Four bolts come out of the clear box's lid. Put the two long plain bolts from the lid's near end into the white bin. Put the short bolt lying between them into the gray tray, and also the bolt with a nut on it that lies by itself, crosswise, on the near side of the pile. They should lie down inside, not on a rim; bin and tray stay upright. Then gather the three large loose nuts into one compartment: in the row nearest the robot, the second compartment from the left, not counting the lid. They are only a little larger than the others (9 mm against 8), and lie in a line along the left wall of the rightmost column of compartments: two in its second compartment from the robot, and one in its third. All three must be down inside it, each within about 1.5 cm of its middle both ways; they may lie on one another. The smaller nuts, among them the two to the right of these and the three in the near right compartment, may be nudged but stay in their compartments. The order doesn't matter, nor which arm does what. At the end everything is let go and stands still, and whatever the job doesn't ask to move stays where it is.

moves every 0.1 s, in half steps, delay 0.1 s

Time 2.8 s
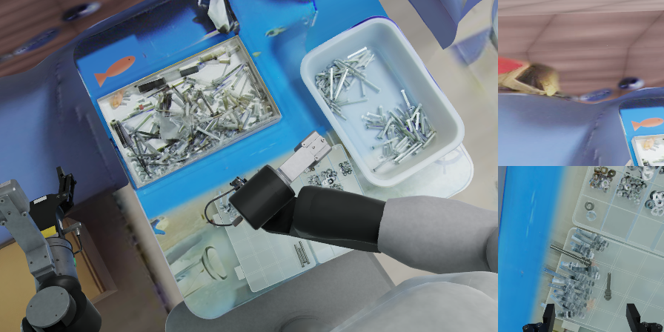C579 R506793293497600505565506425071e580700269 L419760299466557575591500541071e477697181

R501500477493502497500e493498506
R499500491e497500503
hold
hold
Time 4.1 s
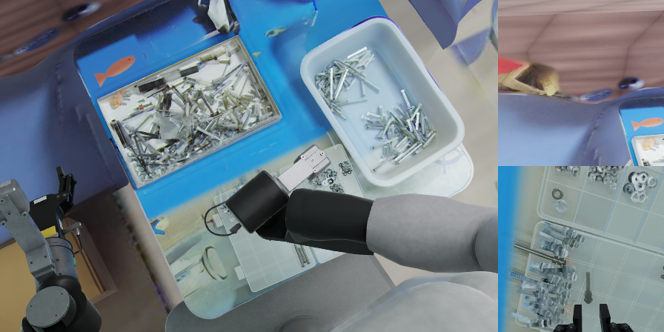C579 R507800288499600499563500423017e576699271 L419760299466557575591500541071e477697181

hold
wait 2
R501512503
R505524504
R504526502
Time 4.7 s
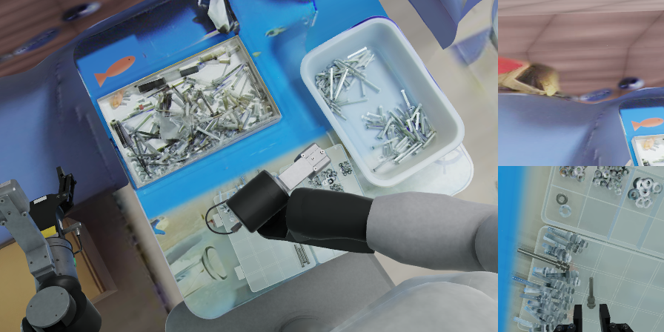C579 R507801289500600500564501423016e576699271 L419760299466557575591500541071e477697181

R498522499
R497514497
R497508497e493498512
R497506497e494496515
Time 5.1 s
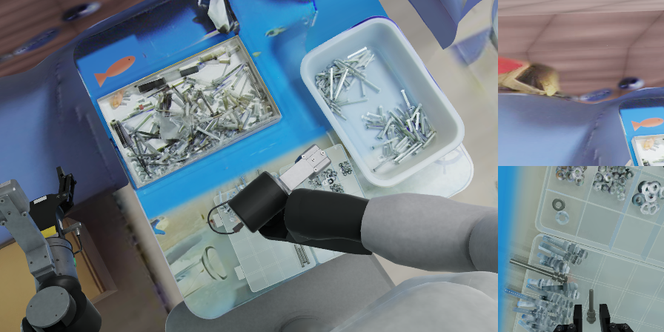C579 R507805289499600500564500423016e574699271 L419760299466557575591500541071e477697181

R502504505
R503502503501498498495
R502502501501500498495
R501500498500500500493
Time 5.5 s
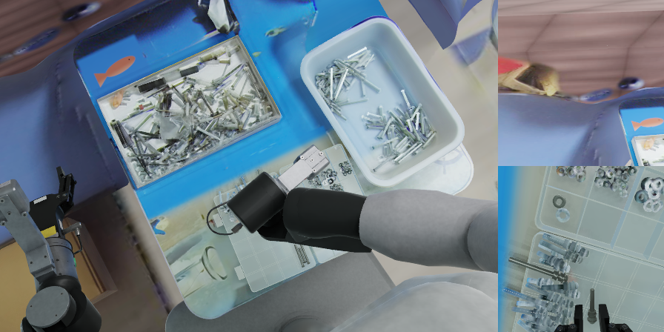C579 R507806289500600500564500423014e574699273 L419760299466557575591500541071e477697181

R499500497498500499494
R499500497498500499495
R501500498500500500495
R498500499500500500495
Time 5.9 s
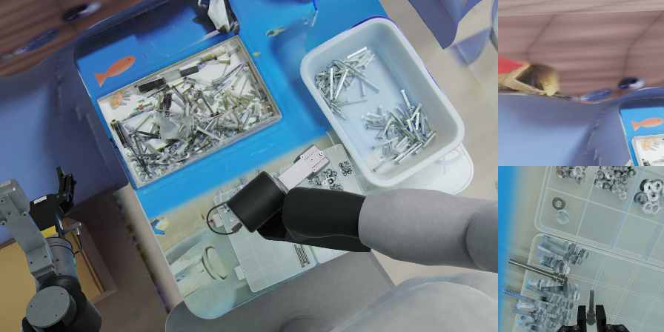C579 R507806289500600500564500423009e573699273 L419760299466557575591500541071e477697181

R500500500500500500495
R500492500500500500505
R500482500
R502474501
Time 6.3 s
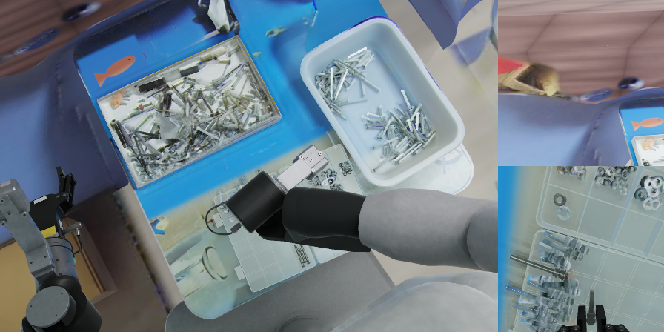C579 R507805289500600500564500423009e574699273 L419760299466557575591500541071e477697181

R504470500
R504482502
R504494502e506498511
R504500500
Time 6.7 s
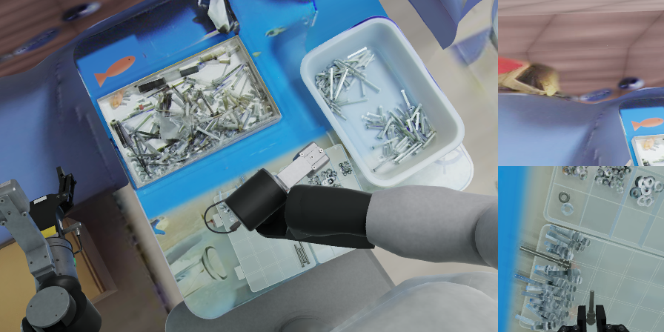C579 R507800289500600499564500423009e576699274 L419760299466557575591500541071e477697181

R502500505
R500500504
hold
hold
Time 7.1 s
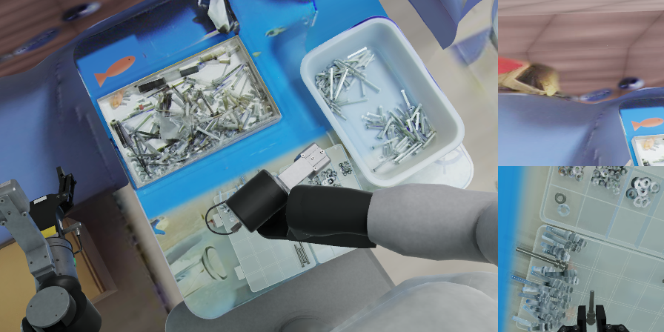C579 R507800289500600500564500423009e577698275 L419760299466557575591500541071e477697181

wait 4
R490496524503500503500
R480492544506500507500
R467486575510500513500
R460484592513500516500
R454482611516502518500
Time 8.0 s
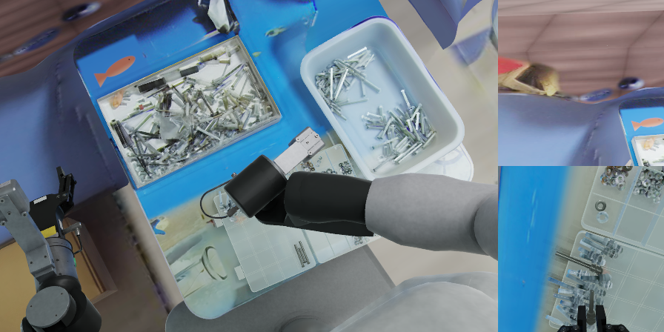C579 R502798299493600505564508424009e575698278 L419760299466557575591500541071e477697181

R450480616516502518500
R446486618516500520500
R443490617518500520500
R451504601515502517500
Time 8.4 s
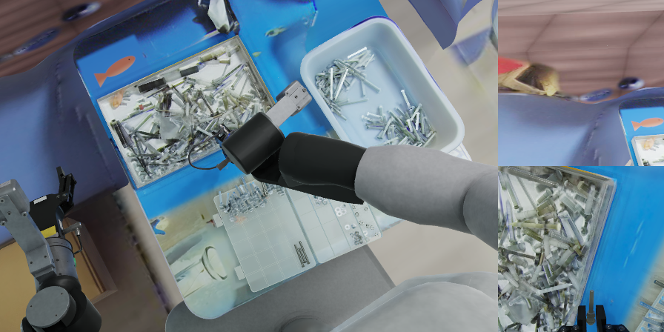C579 R493796320481597516562524426009e572696283 L419760299466557575591500541071e477697181

R456512586511502515500
R475526550506500507500
R488536523
R493524501498500499514
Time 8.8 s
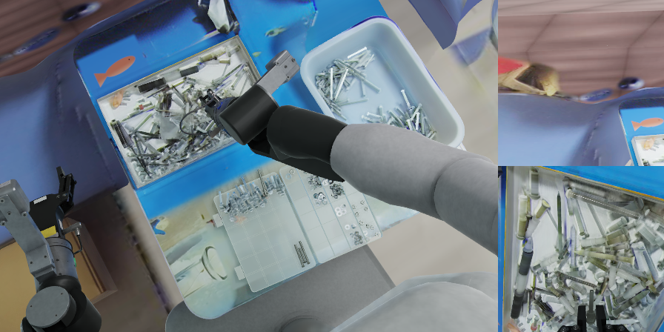C579 R485799338471593525559537428009e561692287 L419760299466557575591500541071e477697181

R496506498498502499509
R494498498499500502505
R497500497
R498502495
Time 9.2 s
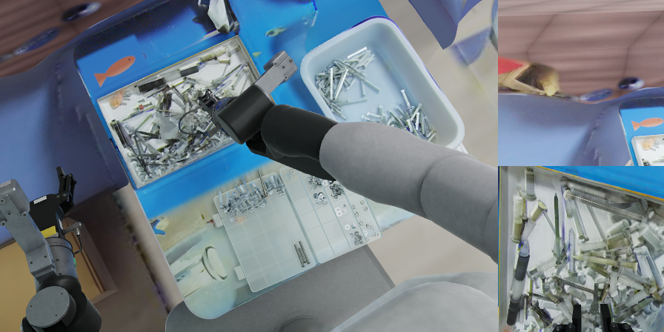C579 R484801339471593525559537428018e557690288 L419760299466557575591500541071e477697181

R502504496
R502502496
hold
hold
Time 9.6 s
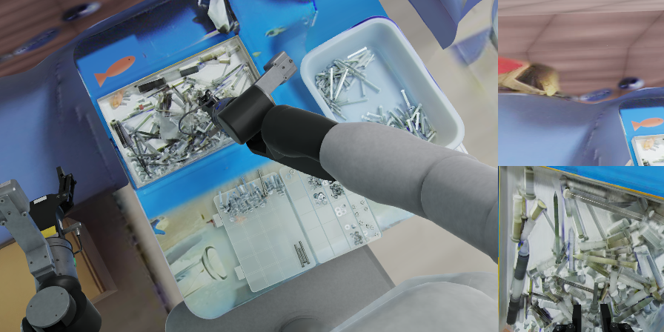C579 R484801339471593524559537428018e557690287 L419760299466557575591500541071e477697181

hold
hold
R506482492499498497495
R511462485499496497495
R528466458501476492492
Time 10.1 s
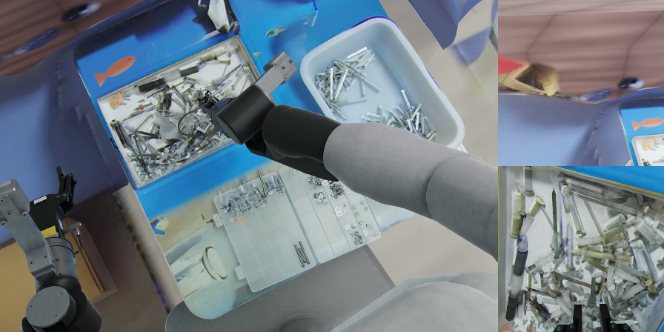C579 R485798337472593523560536428015e560691287 L419760299466557575591500541071e477697181

R548482427501460483494
R562498402497448477500
R563500396497444475500
R568504398499444476500
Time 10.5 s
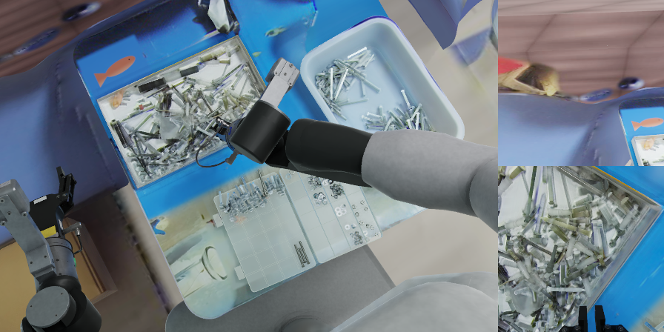C579 R494795322479597515582526449007e575694288 L419760299466557575591500541071e477697181

R565508395497442477500
R568512394496442474500
R567510396497444475500
R565508395497444475500
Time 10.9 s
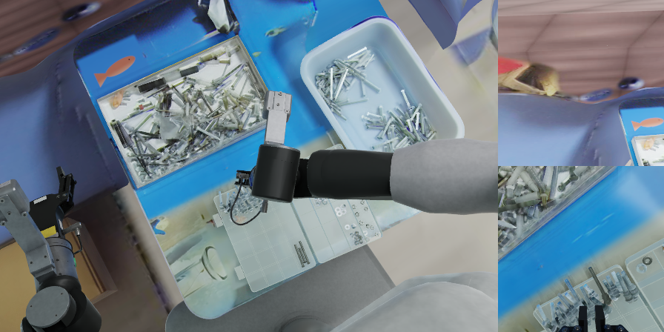C579 R508796301493599507599508486007e584693289 L419760299466557575591500541071e477697181

R565508395497442475500
R556508406496448479500
R550508417497456481500
R536506439499468487500
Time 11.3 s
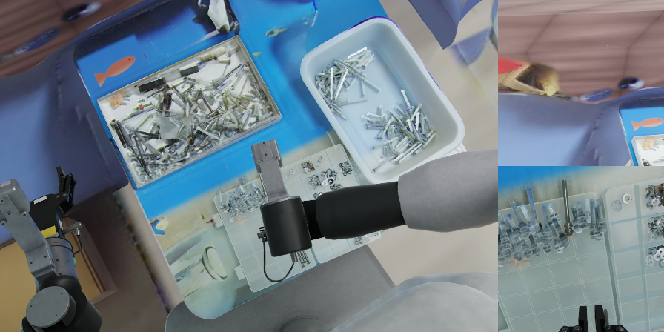C579 R520798283506600504598493521007e586693288 L419760299466557575591500541071e477697181

R523502449498476490500e490498504
R509500473498486495500e490496509
R497498497
R494498504
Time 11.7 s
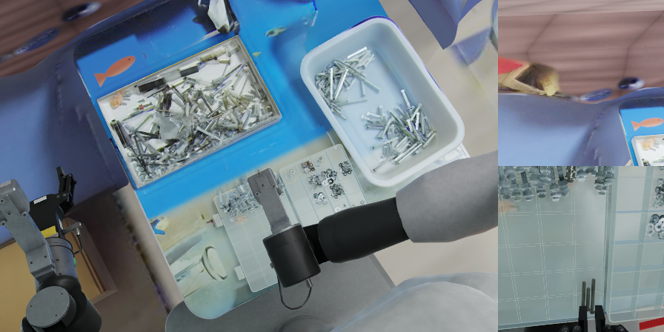C579 R526799274513599505592486538007e585694288 L419760299466557575591500541071e477697181

hold
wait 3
R488514514
R480530528
R486530524
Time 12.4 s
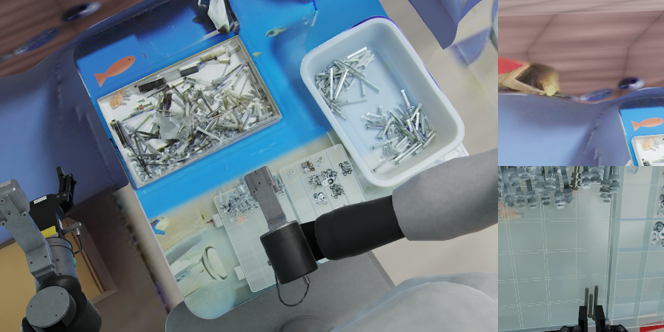C579 R525801275513599505591486539007e583694288 L419760299466557575591500541071e477697181

R494524510
R497518501
R499514497
R501508498
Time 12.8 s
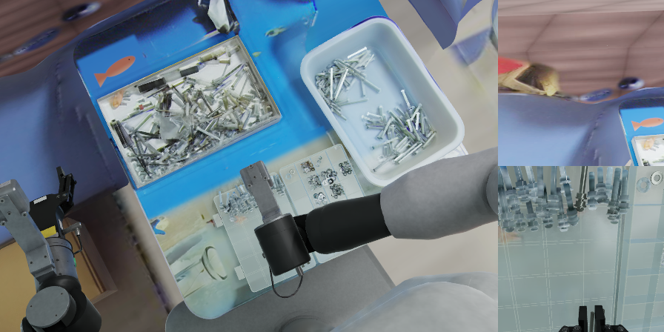C579 R523805278513599505591486538007e579694288 L419760299466557575591500541071e477697181

hold
R497500497e492496510
R495500496e490496509
R492500499
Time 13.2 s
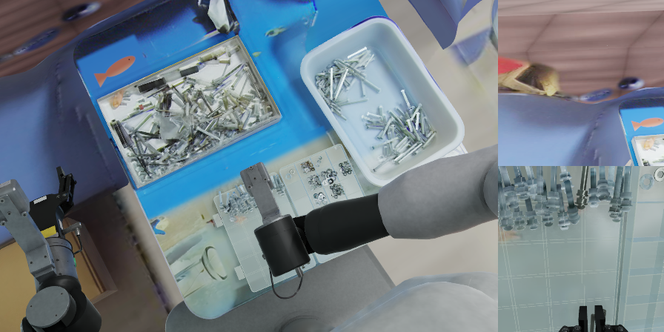C579 R523806277514599505591486538007e578694288 L419760299466557575591500541071e477697181

R492500499
R494500498
R494500498
R498492499
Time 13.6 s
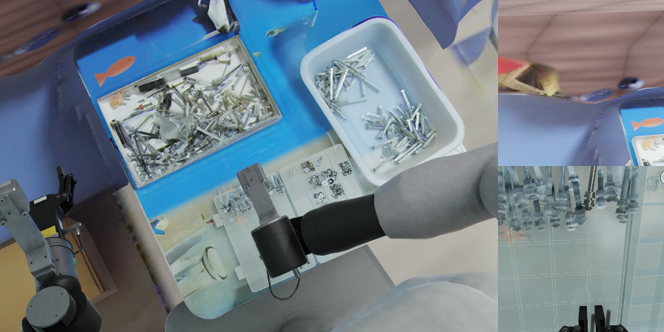C579 R522806277513599505591486538007e578694288 L419760299466557575591500541071e477697181

R498484499
R506474492496502516500
R512466486490502530500e583474539
R522480490492502518500e559480529
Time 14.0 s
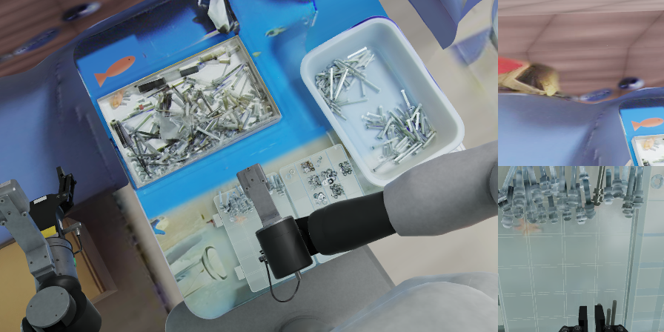C579 R520802275505600502592495538007e581693290 L419760299466557575591500541071e477697181

R517494501
hold
hold
hold
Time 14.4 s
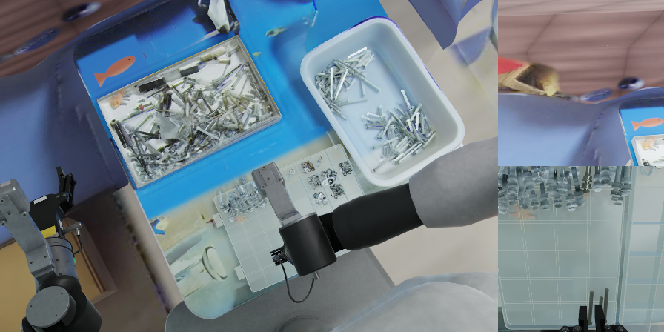C579 R523800274500600500592500538007e587691293 L419760299466557575591500541071e477697181

hold
R497510512506500485500
R493518521512500470500
R483520510508500482500
R484522498
R501520498
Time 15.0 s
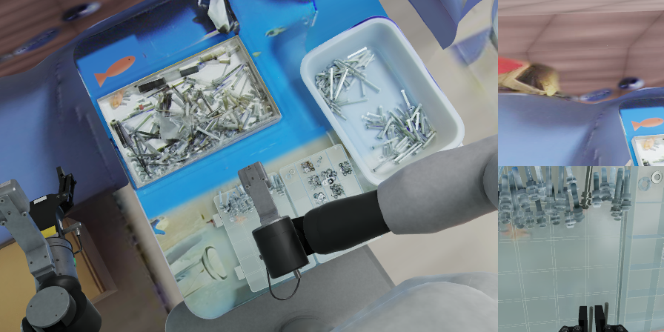C579 R522803277512599505592487537007e578693291 L419760299466557575591500541071e477697181

R502514496
R500508496
R502504494e492496508
R499502493e491496507
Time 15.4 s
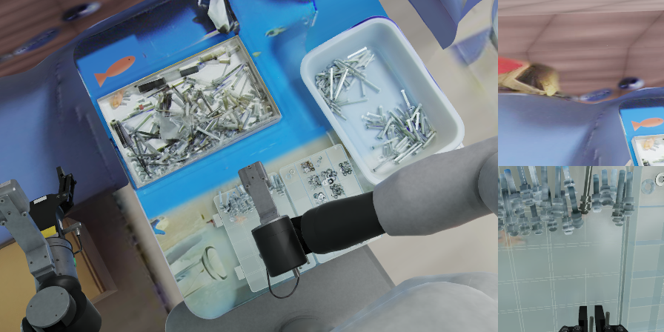C579 R522806277513599505592486537007e576693290 L419760299466557575591500541071e477697181

R494500500
R490498498
R493500497
R494500498
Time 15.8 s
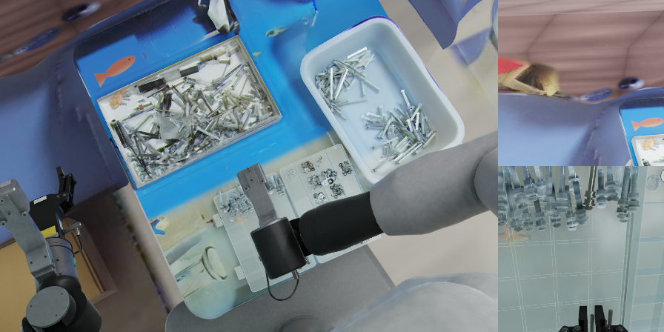C579 R522806277513599505592486537007e575693290 L419760299466557575591500541071e477697181

R496500498
R497492497
R499482497
R505472489494500515500e543484531
